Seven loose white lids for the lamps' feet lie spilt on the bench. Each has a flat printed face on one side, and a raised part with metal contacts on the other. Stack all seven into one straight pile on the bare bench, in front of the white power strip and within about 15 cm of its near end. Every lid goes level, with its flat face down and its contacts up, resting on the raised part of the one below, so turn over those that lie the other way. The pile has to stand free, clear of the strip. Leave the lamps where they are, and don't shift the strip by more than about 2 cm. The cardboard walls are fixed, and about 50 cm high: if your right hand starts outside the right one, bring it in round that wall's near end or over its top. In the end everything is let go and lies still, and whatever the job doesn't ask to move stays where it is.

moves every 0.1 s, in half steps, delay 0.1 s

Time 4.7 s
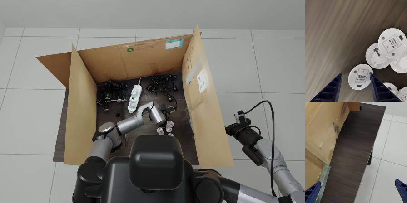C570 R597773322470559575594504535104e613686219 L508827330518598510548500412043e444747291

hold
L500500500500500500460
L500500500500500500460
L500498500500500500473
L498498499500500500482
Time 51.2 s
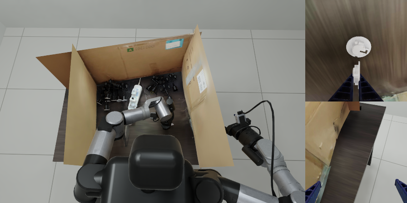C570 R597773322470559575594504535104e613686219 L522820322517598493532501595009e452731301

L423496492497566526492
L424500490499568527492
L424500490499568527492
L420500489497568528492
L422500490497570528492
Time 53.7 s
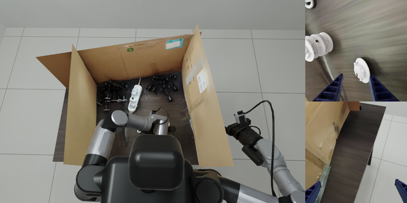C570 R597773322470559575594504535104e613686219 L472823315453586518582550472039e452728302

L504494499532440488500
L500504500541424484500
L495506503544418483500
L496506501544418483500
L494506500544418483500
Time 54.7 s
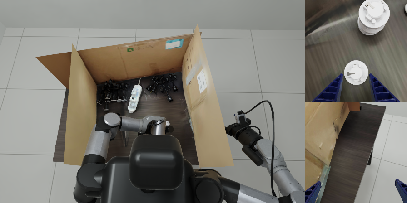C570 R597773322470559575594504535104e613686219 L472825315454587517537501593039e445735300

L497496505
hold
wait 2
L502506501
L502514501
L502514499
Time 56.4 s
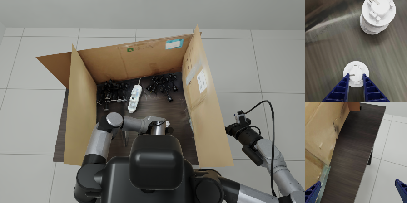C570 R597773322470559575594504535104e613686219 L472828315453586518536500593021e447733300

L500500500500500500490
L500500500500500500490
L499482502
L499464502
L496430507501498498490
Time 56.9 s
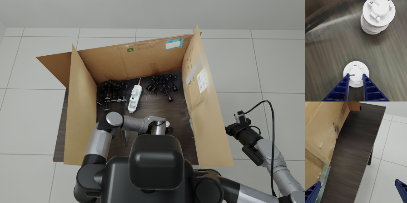C570 R597773322470559575594504535104e613686219 L472826315453586518536500593021e446732301

L492408508501496498490
L459430539502482501490e464438528
L428462562500468500490e453446521
L420484570501466502490
L438500554502470501490
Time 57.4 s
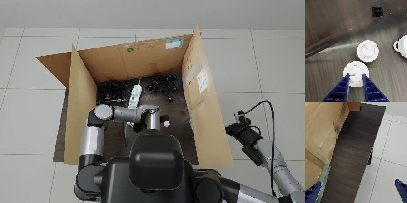C570 R597773322470559575594504535104e613686219 L462811323451586510521501598021e438721307

L468516529502482501490
L485526510500494500490
L498522499e508500500
L496514499e508494502
L499504504
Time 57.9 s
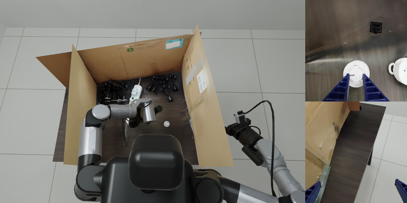C570 R597773322470559575594504535104e613686219 L456815328450587505511501599021e435721307

hold
hold
hold
hold
L500500500500500500518
L500500500500500500518
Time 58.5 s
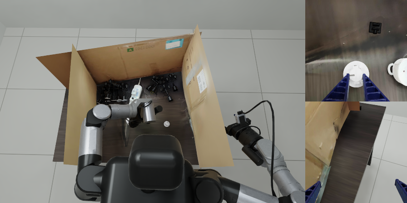C570 R597773322470559575594504535104e613686219 L456815329450586505511500599023e436720307

L504480499500504500512
L508460500500508500500
L543478501502536501500
L577506500504566501500
L597520493502580501500
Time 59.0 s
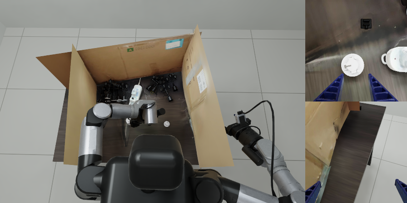C570 R597773322470559575594504535104e613686219 L462811329451586516530499596037e438717307

L594518496501580502500
L595520494501580502500
L595520494502580501500
L595520494502580501500
L595520494501580502500e511530489
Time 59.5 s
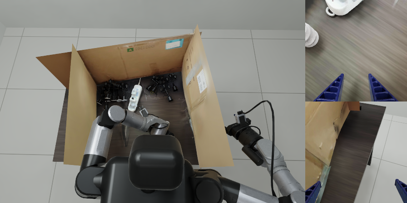C570 R597773322470559575594504535104e613686219 L488816328475585546587499549037e450719306

L595520494501580502500e499538487
L593524485500576500500
L588520488502572501500
L580518494502568501500e494522492
L551518501502542501500e482538489
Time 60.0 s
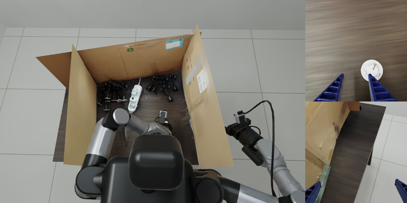C570 R597773322470559575594504535104e613686219 L513821326512584553597500477037e453723304

L519524499501516498500
L508514500501506498500
L501506498
hold
hold
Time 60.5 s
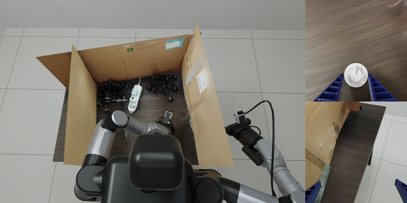C570 R597773322470559575594504535104e613686219 L518825326520584551593500464037e451728302

hold
L499510498
L499518496
L499518498
L500512500e485532486
L499506502e482528489
L496504501
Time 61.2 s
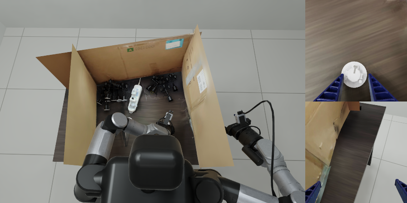C570 R597773322470559575594504535104e613686219 L518828325520584551593500463037e451732301

L497500505
L497500505
L497498503
L497498503
L497498503
L497498503
L497498503
L499500504
L498500506
L499500504
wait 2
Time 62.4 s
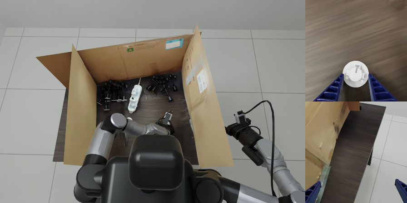C570 R597773322470559575594504535104e613686219 L518828325520584551593500464037e450733300

L500498500498500499472
L500500500500500500472
L500500500500500500484
L500500500499500502490
L499500498499500502490
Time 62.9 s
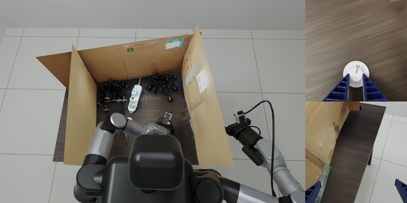C570 R597773322470559575594504535104e613686219 L518828326520584551593500464020e449733300

L500500500500500500490
L502480499
L500460500
L481440503500482500490
L458430503500466500490e475490510
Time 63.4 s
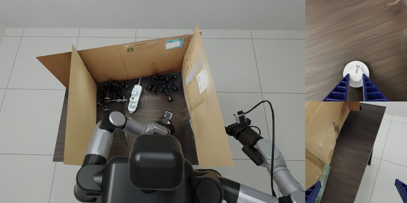C570 R597773322470559575594504535104e613686219 L516823325518584551594500467020e448731301

L437450504501448498490e476512498
L417478503499432498490
L409490501500428500490
L408488503499428502490
L408488503498428501490
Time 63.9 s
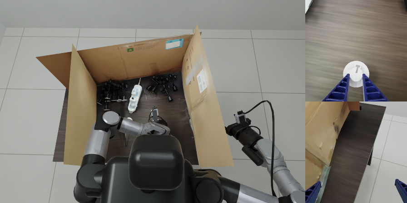C570 R597773322470559575594504535104e613686219 L497813327488584553598500522020e444733301

L407486507500426500490
L406488504500426500490
L408488503500426500490e479486509
L408488505500426500490e476476514
L408484511501428502490
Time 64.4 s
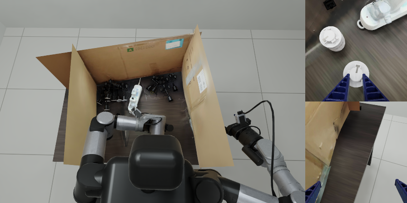C570 R597773322470559575594504535104e613686219 L473810327457584533561500579020e439734301

L417488507499436502490
L429494502500444500490
L458510501500468500490e485482509
L483526502500488500490e502482509
L495520503
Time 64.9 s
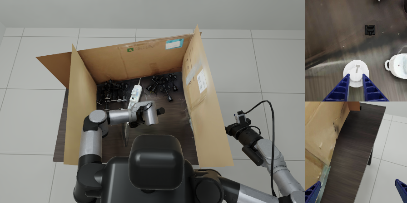C570 R597773322470559575594504535104e613686219 L456810328447584511520500598020e433731302

L498512499
L502506499
Le507488506
Le505488505
hold
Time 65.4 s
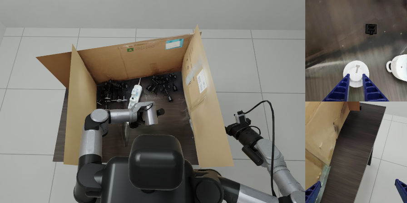C570 R597773322470559575594504535104e613686219 L456813328447584511519500598020e434729303

hold
hold
L498500501499500502521
L498500501499500502521
L502478499498500499514
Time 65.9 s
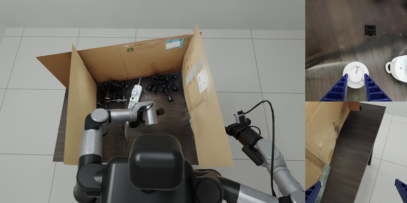C570 R597773322470559575594504535104e613686219 L456813329446584511519500598032e435728304

L507458498e501452519
L549448494e538448520
L587448490
L589464482
L565474488
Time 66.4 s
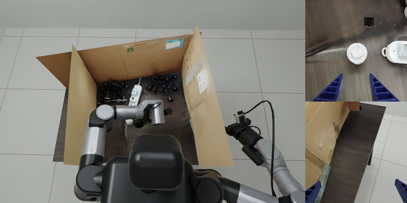C570 R597773322470559575594504535104e613686219 L467803326446584510519501598040e442721306

L533486494e534476503
L513494499e515478504
L498498506
hold
hold
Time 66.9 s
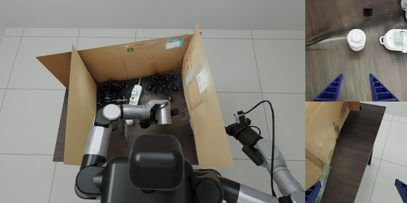C570 R597773322470559575594504535104e613686219 L473800325446584510519500598040e449718306

hold
hold
hold
hold
hold
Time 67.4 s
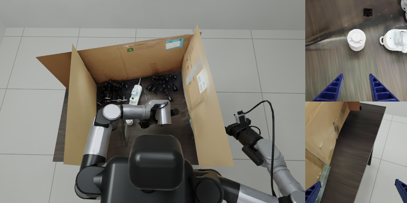C570 R597773322470559575594504535104e613686219 L473800325446584510519500598040e449718306

hold
hold
hold
hold
hold
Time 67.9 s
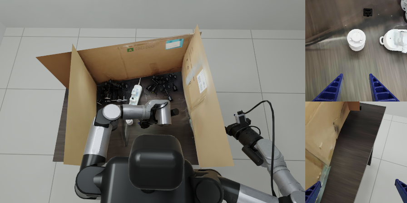C570 R597773322470559575594504535104e613686219 L473800325446584510519500598040e449718306

hold
hold
hold
hold
hold
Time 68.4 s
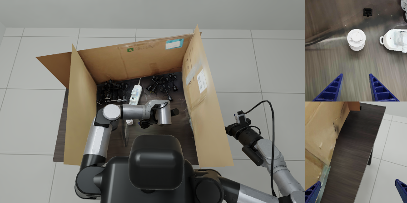C570 R597773322470559575594504535104e613686219 L473800325446584510519500598040e449718306

done
